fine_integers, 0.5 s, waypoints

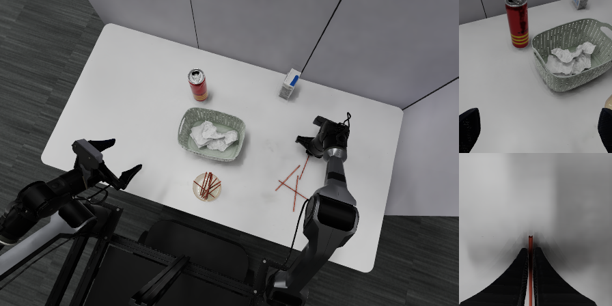R 436 -301 12, -1 0 -100, -9 -100 0, 3. L 198 222 227, 72 -31 -62, -39 -92 1, 99. Camera 147 -100 945, 20 7 -98, 32 -95 0
43631,-30102,1237,31371,-1395,-186,301,19807,22208,22675,26232,-5239,12603,9898

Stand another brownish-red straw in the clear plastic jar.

43175,-27765,4718,31515,-757,530,19,19813,22216,22669,26243,-5260,12612,9955
